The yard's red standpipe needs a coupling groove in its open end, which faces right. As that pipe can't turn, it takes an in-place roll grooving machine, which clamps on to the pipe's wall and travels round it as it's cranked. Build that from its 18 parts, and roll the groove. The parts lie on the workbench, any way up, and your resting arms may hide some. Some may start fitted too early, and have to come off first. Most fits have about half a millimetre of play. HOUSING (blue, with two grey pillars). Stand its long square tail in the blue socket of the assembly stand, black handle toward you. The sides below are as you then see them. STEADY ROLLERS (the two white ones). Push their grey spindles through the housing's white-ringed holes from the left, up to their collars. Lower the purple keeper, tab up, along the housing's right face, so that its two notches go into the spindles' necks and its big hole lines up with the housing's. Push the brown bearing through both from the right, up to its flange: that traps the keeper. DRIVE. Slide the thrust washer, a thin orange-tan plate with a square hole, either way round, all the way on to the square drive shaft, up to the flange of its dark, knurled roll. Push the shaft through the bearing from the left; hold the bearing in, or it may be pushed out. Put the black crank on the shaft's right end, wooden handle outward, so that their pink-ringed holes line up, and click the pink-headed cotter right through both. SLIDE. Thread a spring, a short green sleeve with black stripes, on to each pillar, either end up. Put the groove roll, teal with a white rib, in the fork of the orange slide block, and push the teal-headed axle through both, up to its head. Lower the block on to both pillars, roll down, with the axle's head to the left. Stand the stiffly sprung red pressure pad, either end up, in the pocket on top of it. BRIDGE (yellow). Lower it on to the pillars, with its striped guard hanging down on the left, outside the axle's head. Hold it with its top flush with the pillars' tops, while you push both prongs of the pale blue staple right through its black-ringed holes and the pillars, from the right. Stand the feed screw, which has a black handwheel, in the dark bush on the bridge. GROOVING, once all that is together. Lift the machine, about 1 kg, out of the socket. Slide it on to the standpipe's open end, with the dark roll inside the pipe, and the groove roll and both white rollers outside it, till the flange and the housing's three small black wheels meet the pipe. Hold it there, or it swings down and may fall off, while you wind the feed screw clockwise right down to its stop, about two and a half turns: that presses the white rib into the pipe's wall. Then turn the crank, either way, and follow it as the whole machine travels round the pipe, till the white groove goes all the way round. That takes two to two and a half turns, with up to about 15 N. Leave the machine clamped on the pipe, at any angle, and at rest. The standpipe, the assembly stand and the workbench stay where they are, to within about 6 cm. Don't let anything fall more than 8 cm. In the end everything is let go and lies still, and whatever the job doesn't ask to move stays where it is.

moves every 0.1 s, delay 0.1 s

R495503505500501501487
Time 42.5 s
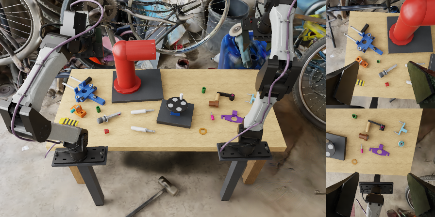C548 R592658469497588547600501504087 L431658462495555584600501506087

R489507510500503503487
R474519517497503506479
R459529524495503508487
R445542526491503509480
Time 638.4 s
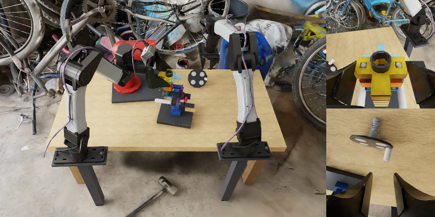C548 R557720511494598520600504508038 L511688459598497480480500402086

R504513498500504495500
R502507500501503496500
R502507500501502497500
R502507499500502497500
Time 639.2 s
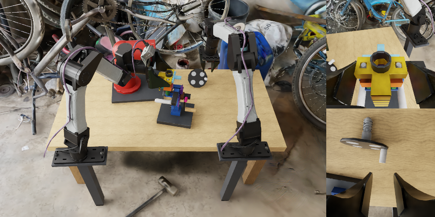C548 R558722511498598520600500505038 L511688459598497480480500402086

R500502499
R500502499
hold
hold
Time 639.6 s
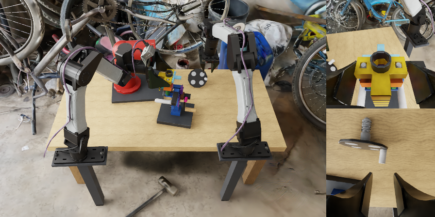C548 R558723510500598520600499504038 L511688459598497480480500402086

hold
R498501503502503501500
R497502506504507502500
R497508504505512503500
R497512502505514503500
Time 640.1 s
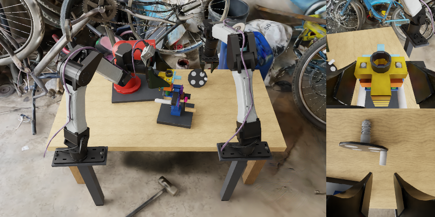C548 R557726510500598521600500497038 L511688459598497480480500402086

R499516502504510502494
R499517505504505501494
R500514507503502501494
R500514506
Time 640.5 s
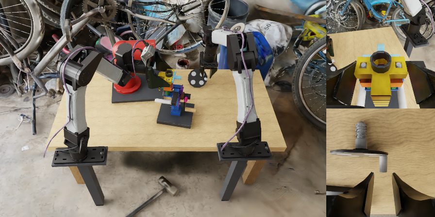C548 R557732510501597523600501491031 L511688459598497480480500402086

R501514505
R502518502499500500500
R502518500
R503519498497500499500
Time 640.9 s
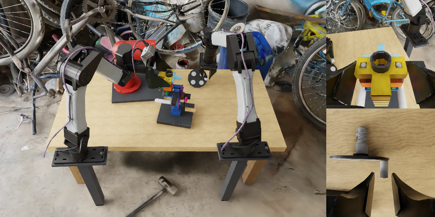C548 R557733511501597525600502491031 L511688459598497480480500402086

R503519497496500499500
R503517496496500499500
R503517497496500499500
R503517497496500499500
R503517497496500499500
R503517497496500499500
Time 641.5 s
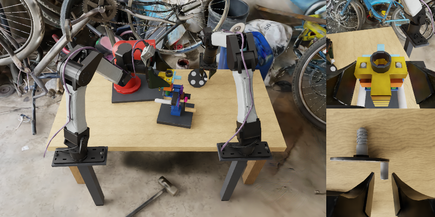C548 R557734511501597524600502491031 L511688459598497480480500402086

R503515497496500499500
R503509498
R502502500
R502498501
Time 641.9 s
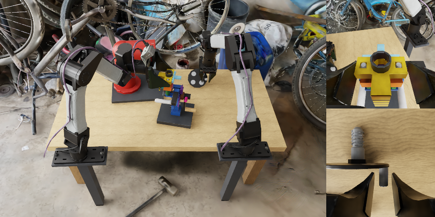C548 R557738509502598521600500491031 L511688459598497480480500402086

R502498501
R501498501
R500498501
R500498501
R500498501
R500498501
R499498501
R500498501
R500498501500500500470
R500499501500500500470
R500499500500500500485
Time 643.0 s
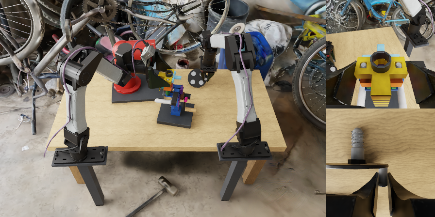C548 R557738510501598522600500491014 L511688459598497480480500402086

R500500500500500500487
R500500500500500500487
R500500500500500500487
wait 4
R500496497 L498497500498500501500
R501492495498500499490 L495494499497500502500
R502487494 L492487500497500502500
R502483493497500500490 L490478500
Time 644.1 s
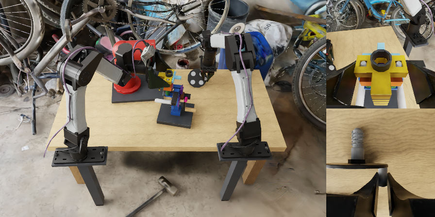C548 R557737510502598521600500491014 L511689459598498481481496402086

R498478491497502501490 L489470499
R494473489497504503490 L489466499501502499500
R483464481496510508490 L488467501499499500500
R473455473495515513490 L486469503497496501500
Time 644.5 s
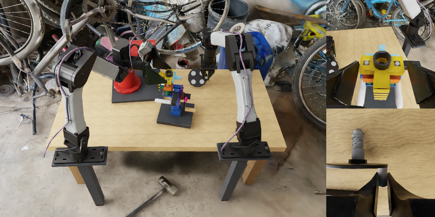C548 R557734508502598517599500489014 L508683460598498483482496402086

R464444466494519517490 L478474499495485505500
R457433463495521520490 L470479497495474507500
R455430461494521520490 L462485490496469509500
R457432458492522519490 L458494488497468511500
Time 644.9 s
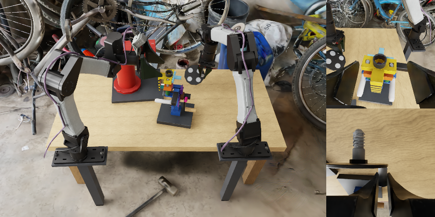C548 R549721501491599513595512471014 L499672458600501500500493400086

R460436457489521518490 L462499491498471510500
R461436457488521518490 L465501493500475509500
R463433457487521517490 L475500496502483506500
R464431456487520517490 L483496498505489503500
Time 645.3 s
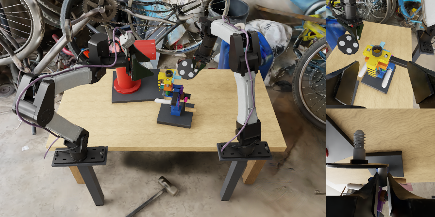C548 R539707492480598507585520452014 L489667453597507523524496403086

R466429455486520516490 L491500500504493502500
R467429453486519516490 L494503500502495501500
R469430452485519515490 L496504500502497501500
R470431451484519515490 L497502499
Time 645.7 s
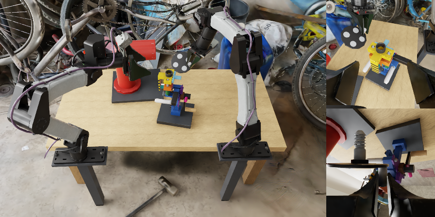C548 R530691484470595502573524436014 L488667453596508528529497404086

R470432451483520515490 L498500499
R470433450482520516490 L498500499
R470434448480520516490 L498500499
R470434447479520517490
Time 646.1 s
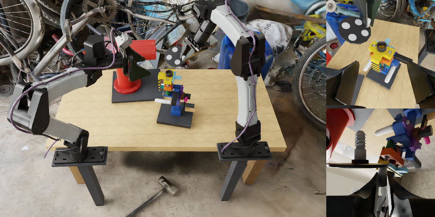C548 R520674473458591495555521419014 L487667453595508529530499404086

R470435446478520517490
R470437446477520517490
R473445446477517515490
R477453447477515513490
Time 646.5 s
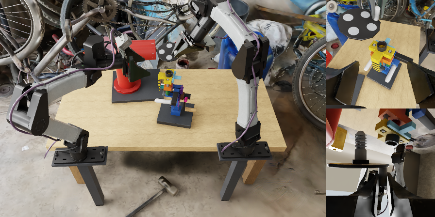C548 R511661462446584489538512408014 L487667453595508530530499404086

R488472456482509509490
R497490464486505505490
R502500474489503503490
R501500481493501503490
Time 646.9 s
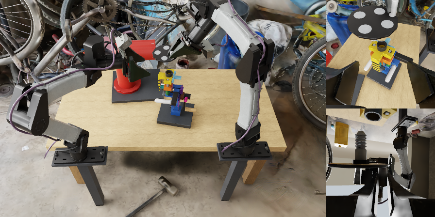C548 R510661454446582481532500405014 L487667453595508530530499404086

R499493484496500505490
R498488486498500506490
R497485487499500507490
R497485487499500507490
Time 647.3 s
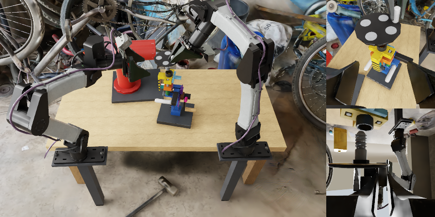C548 R510662454447582480532498405014 L487667453595508529530499404086

R497485487499500507490
R497485487499500507490
R497486489500499506490
R497491493500499504490
R498498497
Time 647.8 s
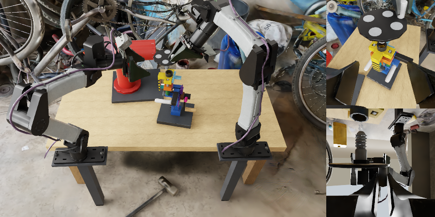C548 R510658450442579480532499405014 L487667453595508530530500404086

R499502500
R499502501
hold
hold
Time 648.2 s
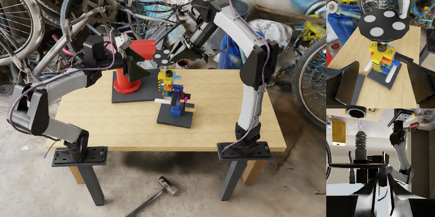C548 R509658450442578479532499405014 L487667453595507530530500404086

R503502502
R506503503
R508504506
R510504508
R510505509501500500490
R509507510502500501490
R507510507
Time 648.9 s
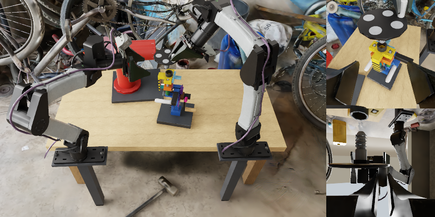C548 R511659451441578480532499405014 L487667453595507530530500404086

R505510506
R505507504502500501490
R505504502502500501490
R506500501
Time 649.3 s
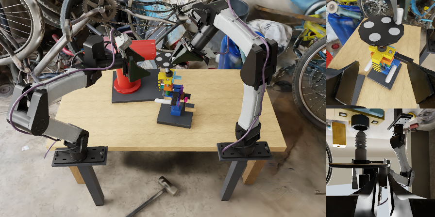C548 R511663452442579478532497405014 L487667453595507530530500404086

R506498501502500501490
R506498502
R506498502
R506498502
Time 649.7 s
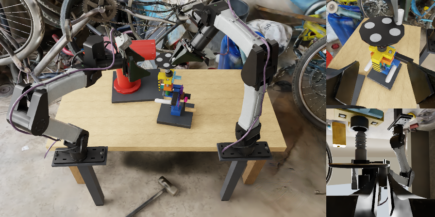C548 R511663452442579478532498405014 L487667453595507530530500404086

R506498502
R505499501
R503499500
hold
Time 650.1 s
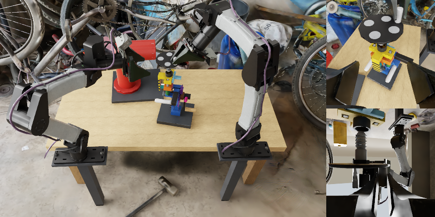C548 R513663452441578480532499405014 L487667453595507530530500404086

hold
hold
R499502501
R499504502501500500490
R499506502
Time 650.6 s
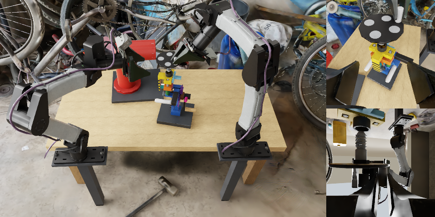C548 R513663452441578480532500405014 L487667453595507530530500404086

R499508502
R500508501500500500490
R501507499
R501504500
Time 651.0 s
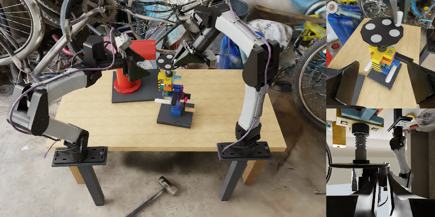C548 R513666452442579479532498405014 L487667453595507530530500404086

hold
hold
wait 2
R498503502
R498505504502500501490
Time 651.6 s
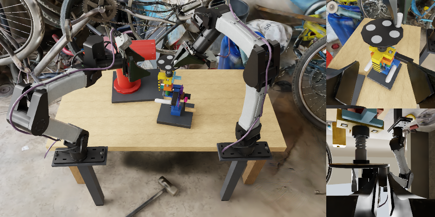C548 R513667452442578479532499405014 L487667453595507530530500404086

R498508503
R498509503
R499509501501500500490
R500508500500500500490
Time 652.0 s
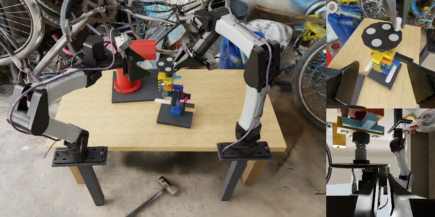C548 R513670452442578479532499405014 L487667453595507530530500404086

R500505500
R500502500
hold
hold
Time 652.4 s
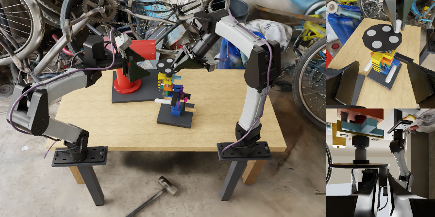C548 R513671452441578479533499405014 L487667453595507530530500405086

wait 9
R500501501500500499524
R500501501500500499524
R500501501500500499521
hold
hold
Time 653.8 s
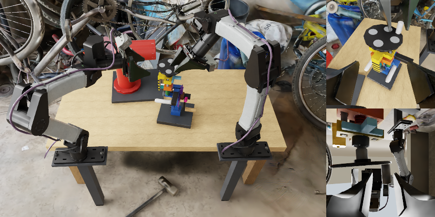C548 R513671452441578479533499405037 L487667453595507530530500405086

hold
hold
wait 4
R505498499499500499500 L502500501497495498489
R511496497497499499500 L505501503494490497489
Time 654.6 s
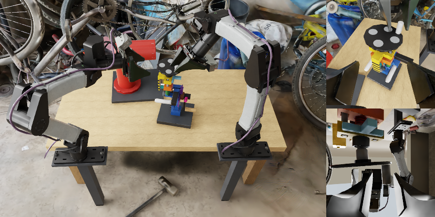C548 R513671452442578479533499405037 L487667454595508531531499405082

R517494500498499498500 L511504498488484494482
R521494502498499497500 L518505492485480491489
R522501504501500494500 L519506487482478486483
R523509505503502491500 L517505487481475483489
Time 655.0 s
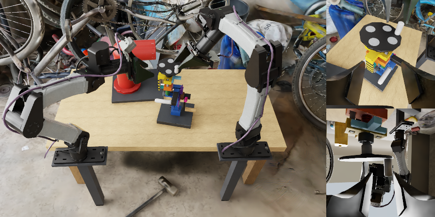C548 R518668455441579483532504405037 L493671448591509541542486410061

R527514504504503486500 L514502490480473479482
R532514503504504484500 L512497492479472475488
R537507505507505481500 L511495494478470470493
R541499507510505480500 L510494493477470465500
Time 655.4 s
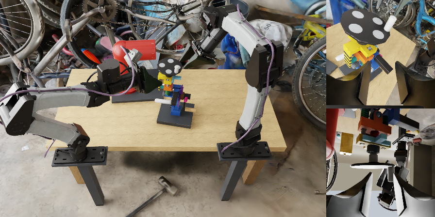C548 R526672460453588492528506404037 L500676439580504560555457428043

R545498514515506479500 L510498493476471464500
R548502519518507479500 L509504493476472464500
R543514513514507482500 L506506495477474466500
R534523508511506486500 L505508494479475467500
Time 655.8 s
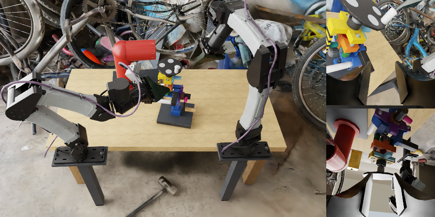C548 R538673465469595507523515404037 L506682433566501575554430453043

R523526499505503490500 L501508495481477469500
R515522495501502493500 L499510495483480471500
R509511497501501496500 L496510497485481471500
R506505498 L495510497486481471500
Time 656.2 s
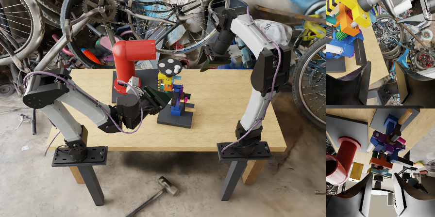C548 R542680464476597507523513403037 L508686430553499585543414472043

R505501498 L494512497486481471500
R505500498 L493512497486482470500
R505500497 L493514499487482469500
R505500497 L495517499488482468500
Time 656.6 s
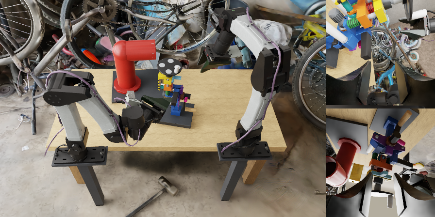C548 R542680464476597508523514404037 L506694429536499593522403491043

R504500498 L501520504490483471500
R502501499 L506521508492485473500
L513516516495490481500
L518513521497495489500
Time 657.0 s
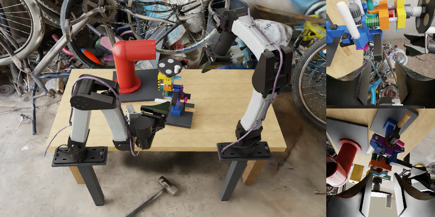C548 R543680464477597509522514404037 L508700430524500597504400499043

L516505522498497494500
L514504519499498498500
L513508509
L512511502500503505500
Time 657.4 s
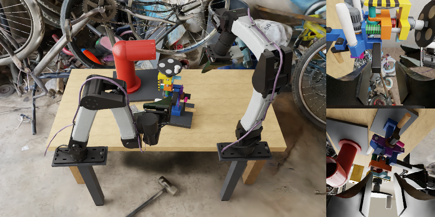C548 R543680464477597509522515404037 L509698437517499599494400500043

L511512500500503505500
L511512499500503505500
L511511499500503505500
L511510500500503504500
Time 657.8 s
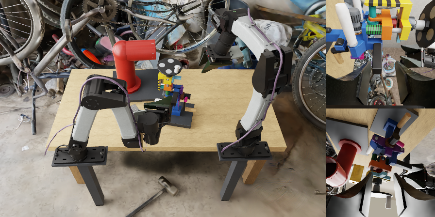C548 R543680464477597509522515404037 L510699437518499598495400500043

L508509500500502504500
L505507500500501504500
L502505500500501503500
L501503500
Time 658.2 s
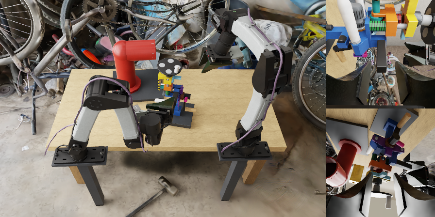C548 R543680464477597509522515404037 L512701437520500598497400500043

hold
hold
hold
hold
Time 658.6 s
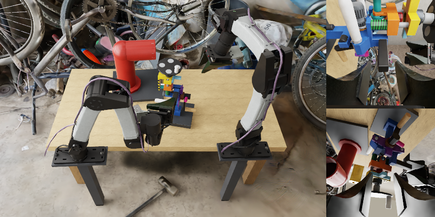C548 R543680464477597509522515404037 L512702437520500598499400500043

hold
L502501504499500501500
L504502509
L507501514
L510497515
L511497514
